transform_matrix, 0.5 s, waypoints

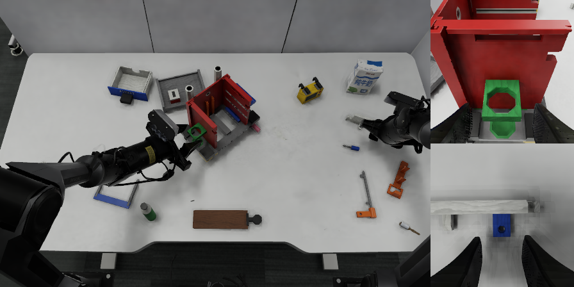R 398 -420 31, 34 -13 -93, -38 -93 -1, 33. L 354 86 102, 57 -64 -50, -75 -66 0, 49. Camera -14 16 840, 43 1 -90, 2 -100 0
right matrix: 0.863 -0.376 0.337 0.398 -0.353 -0.927 -0.129 -0.420 0.361 -0.007 -0.933 0.031; gripper: 0.033
left matrix: 0.333 -0.748 0.574 0.354 -0.379 -0.663 -0.645 0.086 0.863 -0.003 -0.505 0.102; gripper: 0.049

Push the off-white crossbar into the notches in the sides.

right matrix: 0.853 -0.384 0.353 0.410 -0.358 -0.923 -0.141 -0.425 0.380 -0.006 -0.925 0.017; gripper: 0.034
left matrix: 0.333 -0.744 0.579 0.366 -0.369 -0.668 -0.646 0.073 0.867 0.001 -0.498 0.095; gripper: 0.050
